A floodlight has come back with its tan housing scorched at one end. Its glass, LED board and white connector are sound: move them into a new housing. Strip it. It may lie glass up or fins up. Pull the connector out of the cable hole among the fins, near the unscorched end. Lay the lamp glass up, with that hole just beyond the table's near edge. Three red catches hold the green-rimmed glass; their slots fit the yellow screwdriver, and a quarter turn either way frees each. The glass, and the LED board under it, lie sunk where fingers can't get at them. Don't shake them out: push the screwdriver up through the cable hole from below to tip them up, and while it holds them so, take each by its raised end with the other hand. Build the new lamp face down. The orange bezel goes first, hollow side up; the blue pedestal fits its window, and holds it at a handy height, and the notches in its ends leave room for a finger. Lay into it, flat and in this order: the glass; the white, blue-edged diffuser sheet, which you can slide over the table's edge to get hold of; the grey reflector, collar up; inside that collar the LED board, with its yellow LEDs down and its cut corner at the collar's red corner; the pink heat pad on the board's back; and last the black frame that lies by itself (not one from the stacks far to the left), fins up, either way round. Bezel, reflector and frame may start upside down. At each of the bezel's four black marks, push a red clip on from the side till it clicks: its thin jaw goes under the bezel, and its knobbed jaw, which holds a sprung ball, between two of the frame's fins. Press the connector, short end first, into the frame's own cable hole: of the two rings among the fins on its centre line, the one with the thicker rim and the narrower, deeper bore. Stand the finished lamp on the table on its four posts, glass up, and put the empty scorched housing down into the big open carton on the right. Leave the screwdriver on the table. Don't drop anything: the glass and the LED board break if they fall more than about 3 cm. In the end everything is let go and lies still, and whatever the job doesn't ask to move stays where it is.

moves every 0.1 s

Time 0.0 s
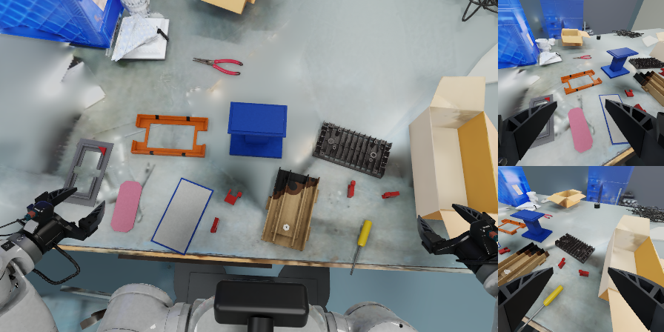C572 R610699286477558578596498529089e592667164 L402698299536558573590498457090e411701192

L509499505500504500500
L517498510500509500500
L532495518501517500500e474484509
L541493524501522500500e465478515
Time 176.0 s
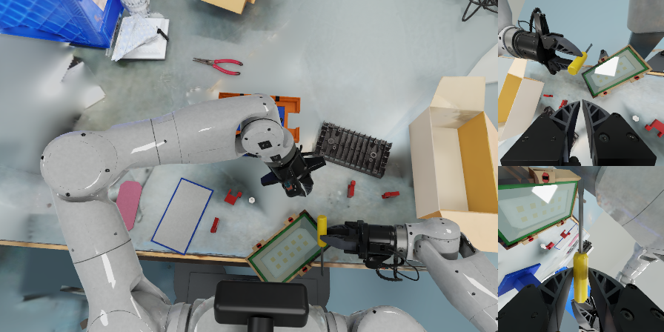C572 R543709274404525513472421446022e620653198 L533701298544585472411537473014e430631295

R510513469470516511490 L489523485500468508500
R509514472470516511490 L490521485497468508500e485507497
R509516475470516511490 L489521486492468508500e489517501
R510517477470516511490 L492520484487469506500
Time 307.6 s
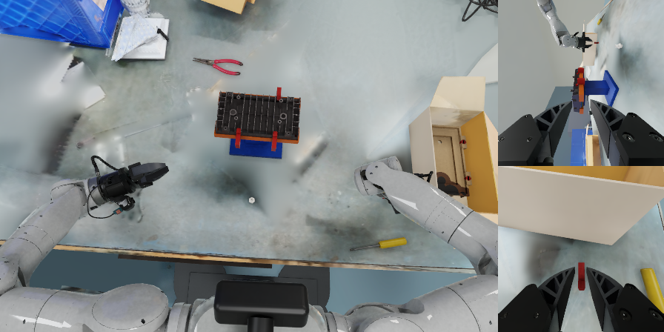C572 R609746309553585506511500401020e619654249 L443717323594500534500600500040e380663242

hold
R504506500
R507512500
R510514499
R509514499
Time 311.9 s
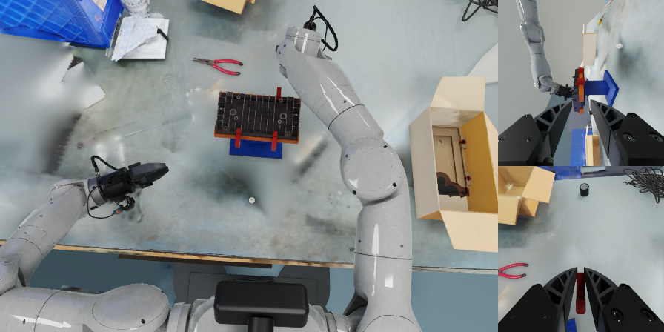C572 R541709402521580556595496470012e556646294 L443717323594500534500600500040e380663242

R427509489498491503490e463513499
R430511482497491503490e474510498
R433513477496491503490
R442511477497492502490
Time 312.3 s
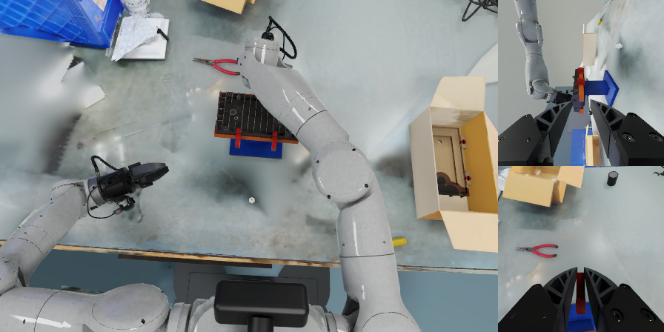C572 R510714396510583554599499483012e543650294 L443717323594500534500600500040e380663242

R451510479497493502490
R464507484498494501490
R474505489499496501490
R488502495
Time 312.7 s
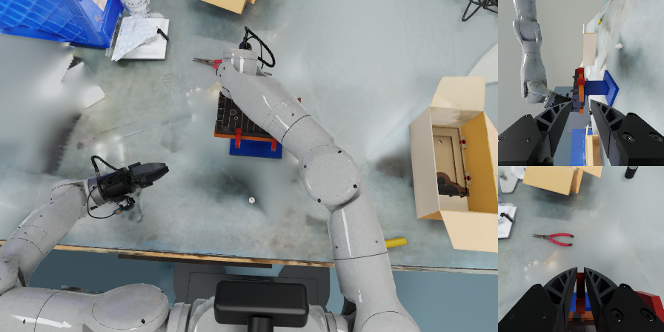C572 R497717391506585553599500490012e538651293 L443717323594500534500600500040e380663242

R495500498
hold
hold
R499499497
R499499493
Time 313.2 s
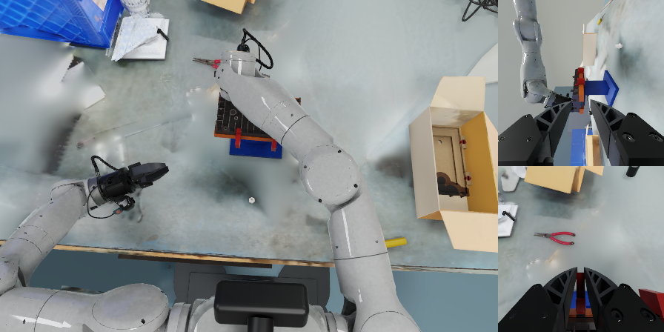C572 R496718389505585553599500490012e539651293 L443717323594500534500600500040e380663242

R499498492
R499498493
R499498493
R500498493
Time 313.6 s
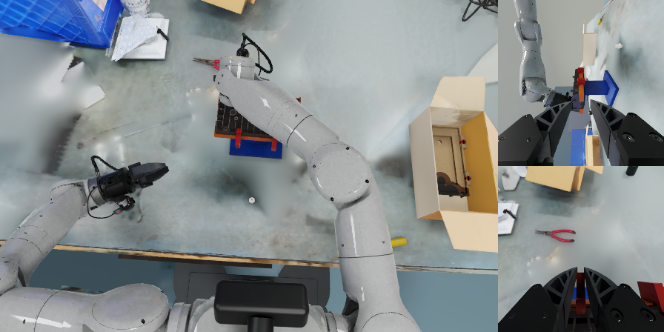C572 R496717387505585553599500490012e543650294 L443717323594500534500600500040e380663242

R500498493
R499499493
R498500493
R498500493
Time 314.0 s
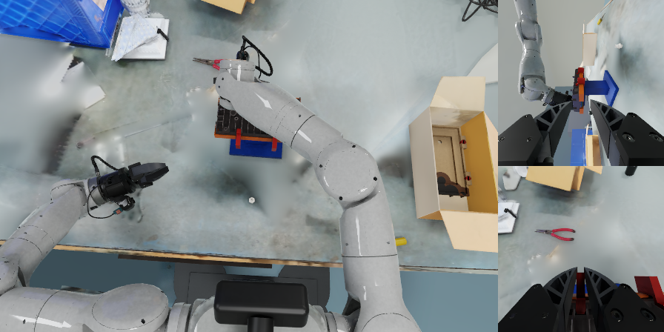C572 R496717384505585553599500490012e546648294 L443717323594500534500600500040e380663242

R499500494
R499500495
R499500496
R500499497
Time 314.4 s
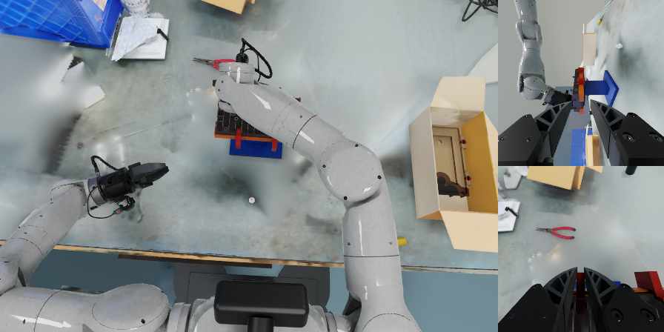C572 R495717383505585553599501490012e547648294 L443717323594500534500600500040e380663242

R500499498
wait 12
R499500499
R500500500
R500500500500500500514
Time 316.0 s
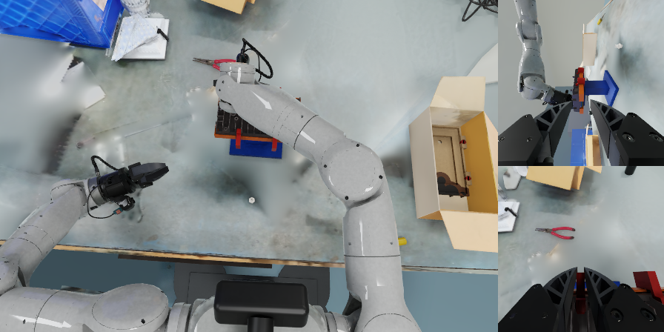C572 R496717383505585553599500490012e547648294 L443717323594500534500600500040e380663242

R499499499500500500509
R499499499500500500506
hold
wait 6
R500493496
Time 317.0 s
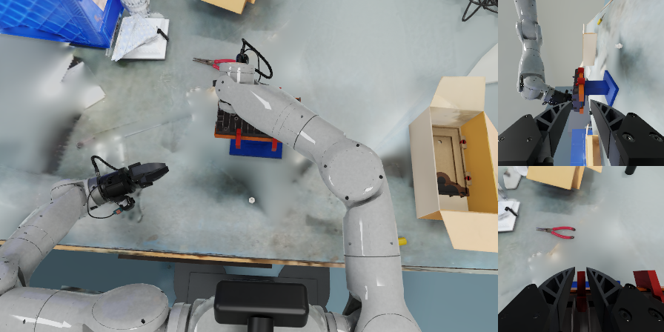C572 R496717382505585553599500490020e548647294 L443717323594500534500600500040e380663242

R500486492
R500474485502497500506
R500466479504494499506
R501457472510483498500
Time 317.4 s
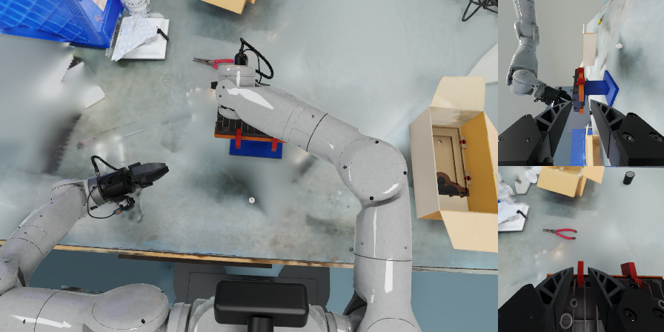C572 R495705376502582557600499497025e557640293 L443717323594500534500600500040e380663242

R503453468515475497500
R506460464515470495500e560477483
R506470463513469494500e556485481
R505483462510468494500
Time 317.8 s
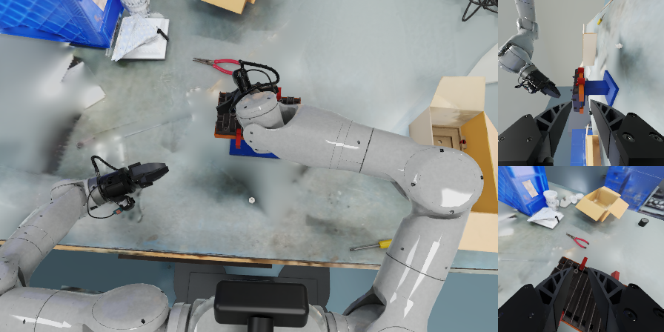C572 R495690362480569569592488538025e578631286 L443717323594500534500600500040e380663242

R506489463509468492500
R508502462506469490500
R508507463504469489500
R508515464502469487500
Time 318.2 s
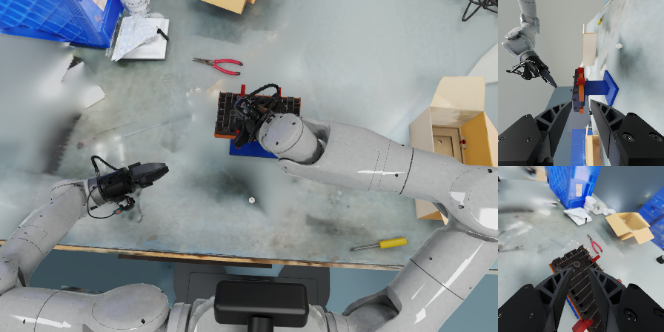C572 R496689349461568562566474570025e591629278 L443717323594500534500600500040e380663242

R508518465500470486500
R508524465498471484500
R508527466497471483500
R508534465495472481500
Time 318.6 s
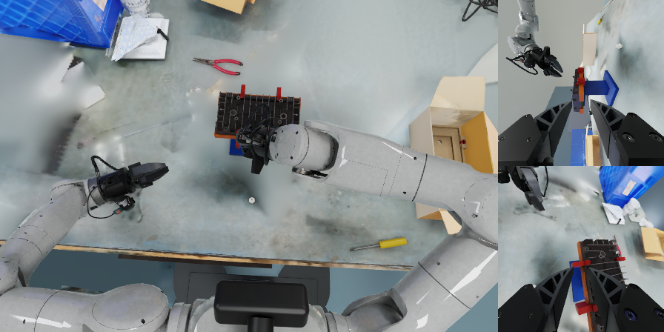C572 R497698334453578541523466591025e595626274 L443717323594500534500600500040e380663242

R508539466494473479500
R507548467494475478500
R507555468493476477500
R507562468492478476500
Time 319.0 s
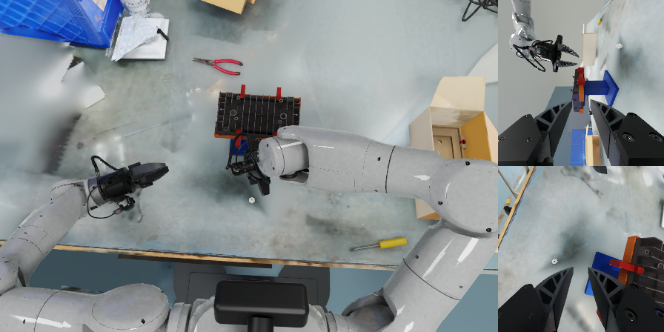C572 R499719318471595514473478594025e581621280 L443717323594500534500600500040e380663242

R507566471493481477500
R506560475494485480500e453520523
R505552479494488483500e459525519
R502538485496492489500
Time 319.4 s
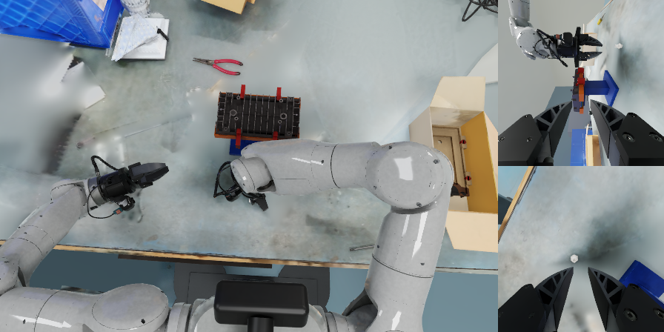C572 R501739309493600503452494588025e564627288 L443717323594500534500600500040e380663242

R502527489497494492500
R503513495499497496500
R502505499
R501502501
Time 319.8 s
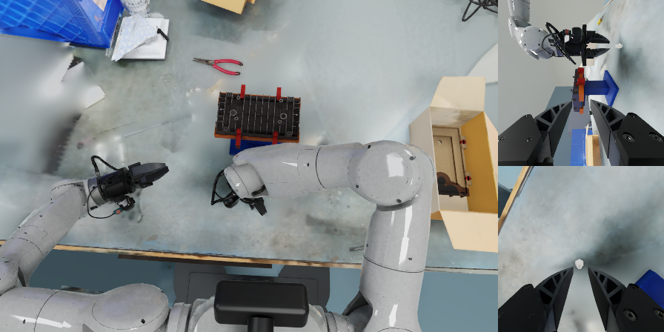C572 R501745307499600500447499585025e558630290 L443717323594500534500600500040e380663242

R502501500
R502501500
R501501500
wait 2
R501507500499499500500
R501514500499498500500
R501516500
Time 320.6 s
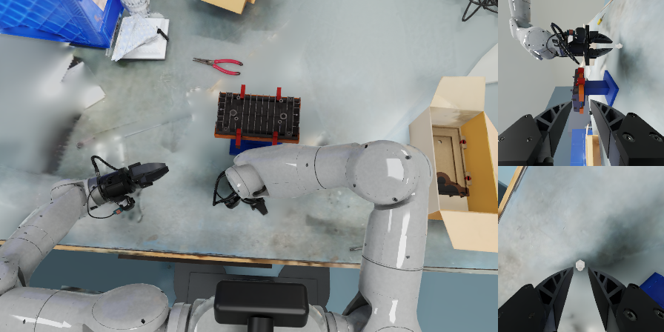C572 R501748307500600500446500584025e558631291 L443717323594500534500600500040e380663242

R500514499500498499500
R499511500
R499509500
R500507501
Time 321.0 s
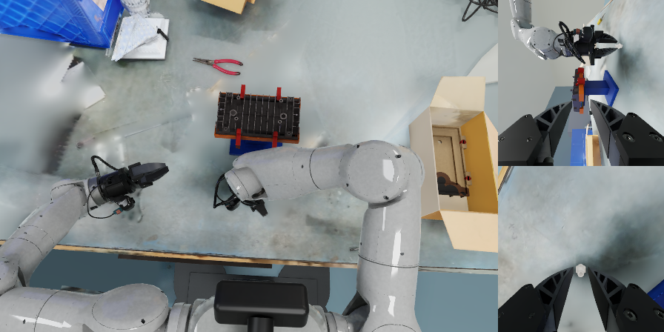C572 R502753306501600500445501583025e556634292 L443717323594500534500600500040e380663242

R500507500
R499504500500500501474
R499501500500500501474
R499500501500500500487
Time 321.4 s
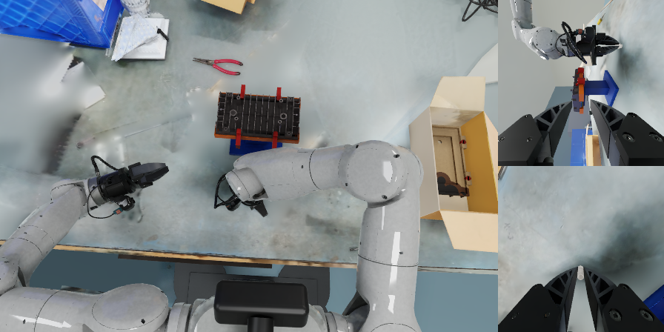C572 R502754306500600500445500583010e556635292 L443717323594500534500600500040e380663242

R499500500500500500490
R499500500500500500490
R500500500500500500490
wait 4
R500493500
R500487500
R500473502
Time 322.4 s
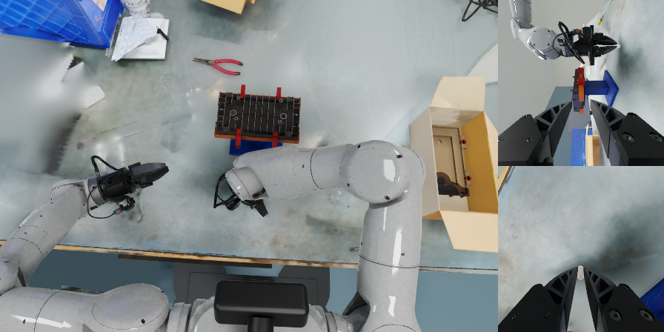C572 R502751306500600499445501583010e557633291 L443717323594500534500600500040e380663242

R500464503
R503451513
R506444519501502501490
R509438528501503501490
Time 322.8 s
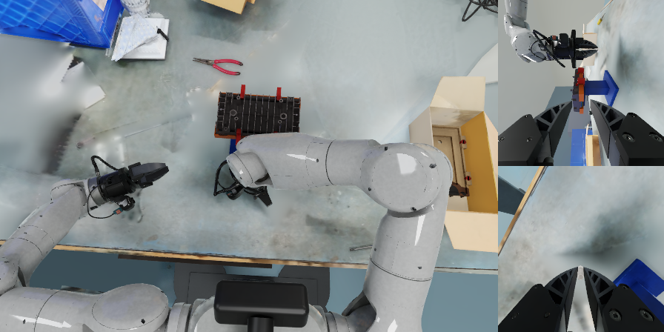C572 R504732311501600499446501584010e561621286 L443717323594500534500600500040e380663242

R510436530501503501490
R512436538502504500490
R513439540501504500490e512485488
R515444547502504501490e508493493
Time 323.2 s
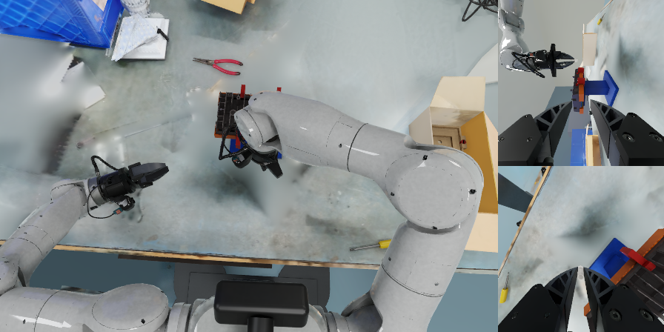C572 R509711322501600498449502586010e565613280 L443717323594500534500600500040e380663242

R517448550502505502490
R520460554501505501490
R522471556501506500490
R520495551501506500490
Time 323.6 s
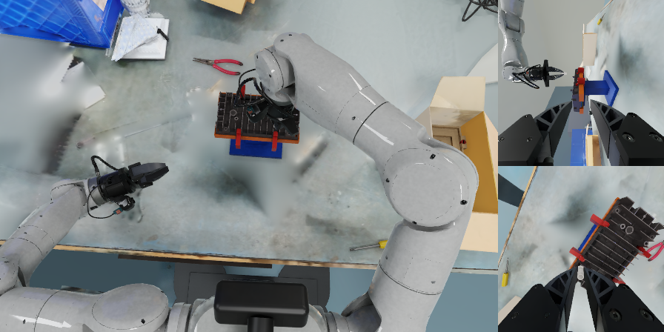C572 R518694342500600499454501589010e564614281 L443717323594500534500600500040e380663242

R518511547501505500490
R514526532500503500490
R509530523
R504528510e490513507
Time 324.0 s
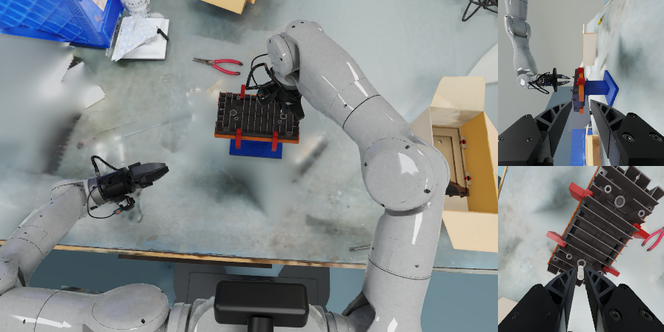C572 R524703357499600500458500591010e560624288 L443717323594500534500600500040e380663242

R501523503e492506503
R501512500
R500504499
hold
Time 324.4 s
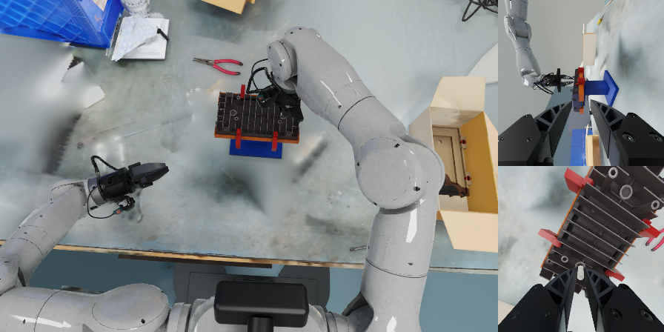C572 R524708357499600500458500591010e558625288 L443717323594500534500600500040e380663242

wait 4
R500502500500503499490
R501504501501506498490
R500504501501504499490
R500503500
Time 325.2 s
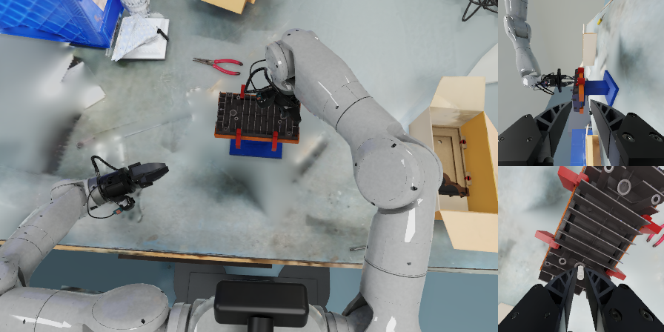C572 R524708357501600501463499593010e558625288 L443717323594500534500600500040e380663242

R500502499
hold
R501501500
R501502500
R501502500
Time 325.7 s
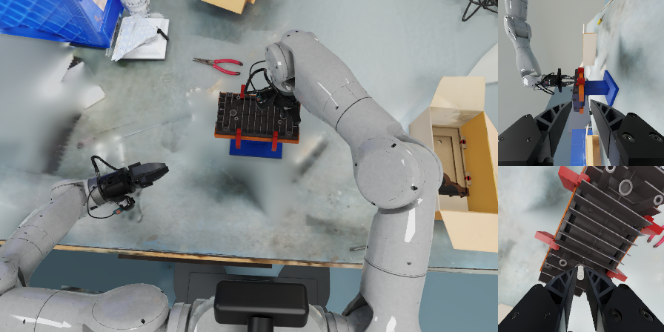C572 R524709357501600501462499593010e557625288 L443717323594500534500600500040e380663242

R501502500e495498499
R501502500e494498499
R501501501
R500501501
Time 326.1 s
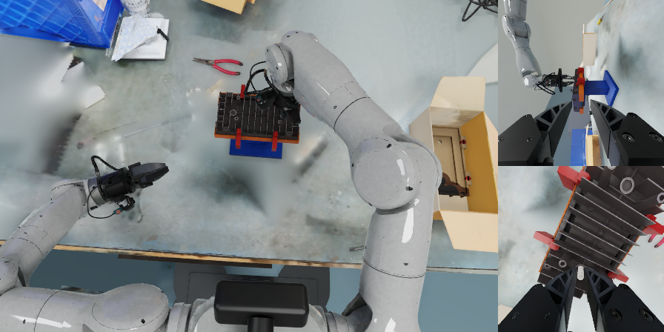C572 R524710357501600501463500593010e556625288 L443717323594500534500600500040e380663242

R501502501
R501502500
R501502500
R500502500
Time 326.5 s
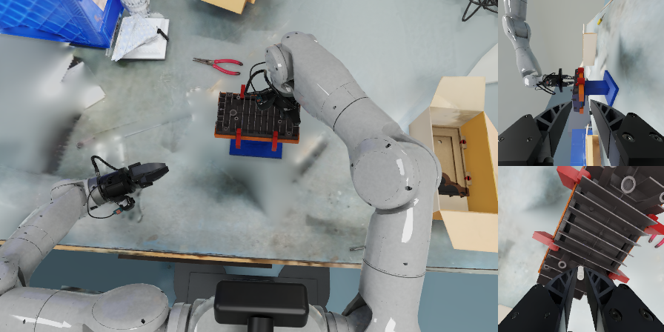C572 R524711357501600501463499593010e556625288 L443717323594500534500600500040e380663242

hold
R501502500
R501502500
R500502500e495499499
R500503500e494499499
R501503501
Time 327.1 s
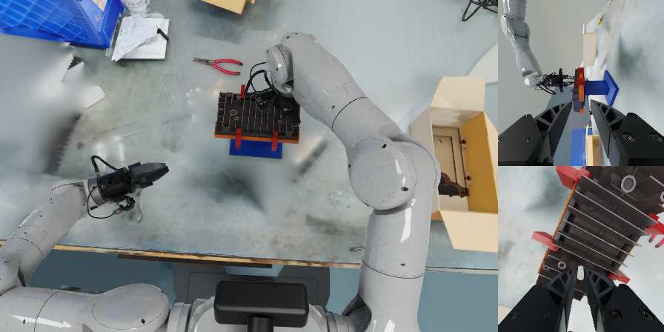C572 R524711357501600501463499593010e555624288 L443717323594500534500600500040e380663242

R501502500
R501502500
R501503500
R501503500
R501502500
R501502500
R501503500
R501503500
R501502500
R501502500
R501503500
R501503500
R500501500
hold
R500501500500500500514
R500501500500500500508
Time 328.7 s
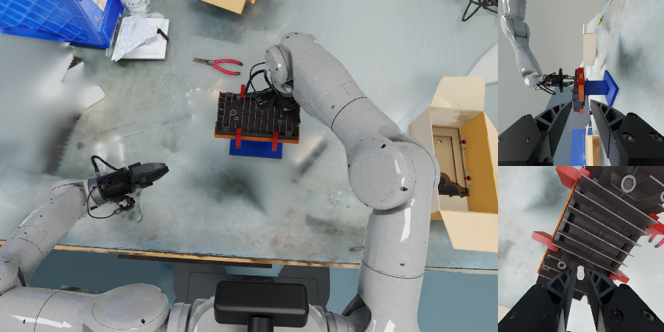C572 R524711357501600501463499593011e555624288 L443717323594500534500600500040e380663242

R500501500500500500505
hold
hold
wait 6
R500492500
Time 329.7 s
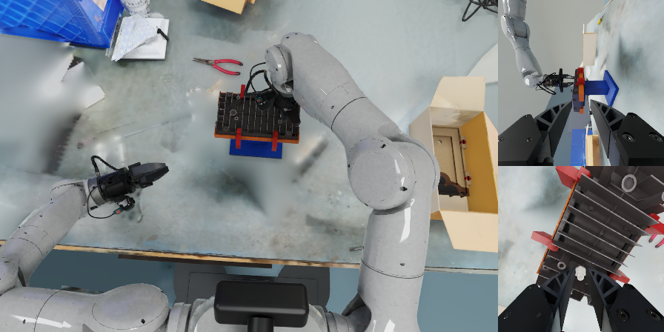C572 R524711357501600501463500593018e555624288 L443717323594500534500600500040e380663242

R500484500
R498474501501497500540
R496469501502494499540
R492474501504488498532
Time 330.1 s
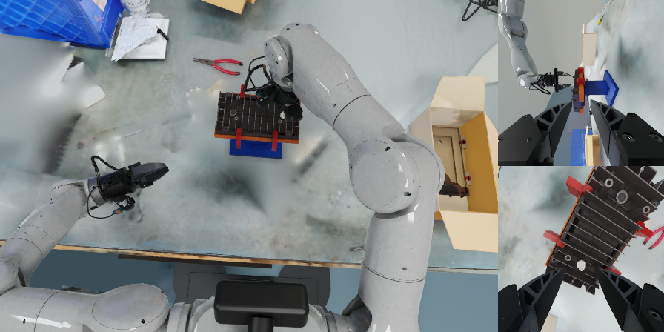C572 R524704357502600501459500591049e555621286 L443717323594500534500600500040e380663242

R488480500506482497513
R484487498507476495500
R482488497508471494500
R481494496508469494500
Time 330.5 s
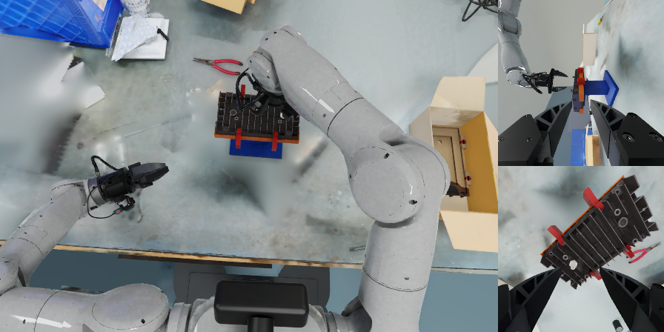C572 R517698357506599514427495568062e552614282 L443717323594500534500600500040e380663242

R481497496508469494500
R481503495508469494500
R481506495508470494500
R484511495507474495500
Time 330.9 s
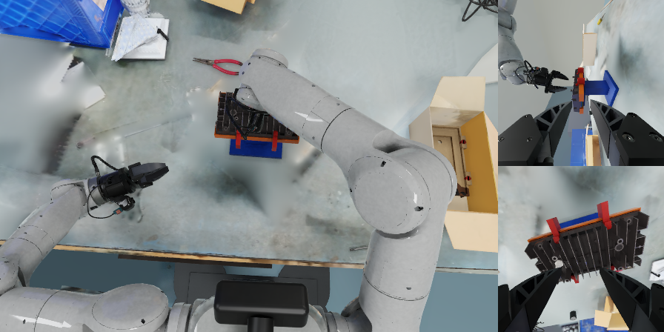C572 R510700356506596528405497531062e551609279 L443717323594500534500600500040e380663242

R486513496506478496500
R491510497504484497500
R494507497502489497500
R498502500501495498500
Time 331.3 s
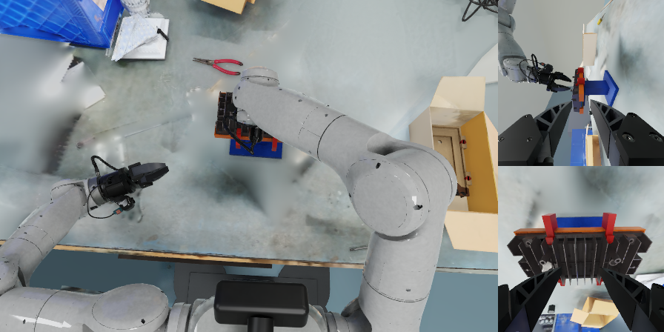C572 R506704355503594533401500510062e550609278 L443717323594500534500600500040e380663242

R499500500
hold
hold
R501506504
R501513506
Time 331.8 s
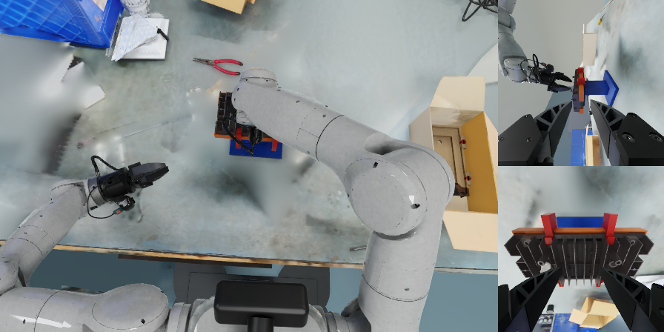C572 R506705356503594533400500509062e550610279 L443717323594500534500600500040e380663242

R501517506
R500516507
R500512506
R501509504
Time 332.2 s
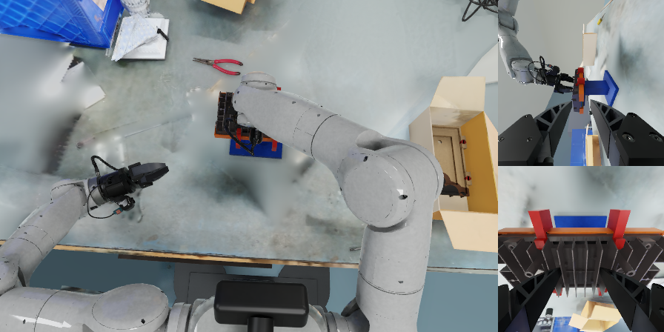C572 R506711358504594533400500509062e549613282 L443717323594500534500600500040e380663242

R500507504
R500507504
R500504503501500500460
R501500502501500500460
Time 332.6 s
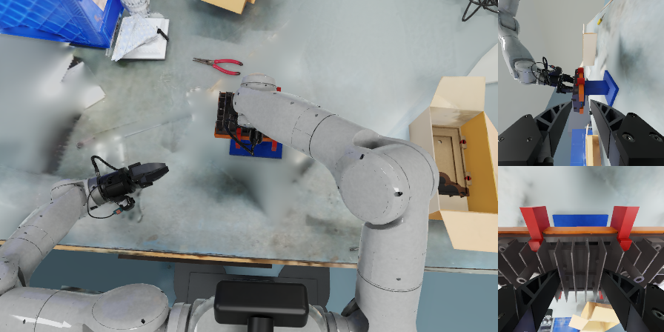C572 R506714359504594534400500510054e548614283 L443717323594500534500600500040e380663242

R500499501500500500460
R500499501500500500460
R500499501500500500460
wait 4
R500493501
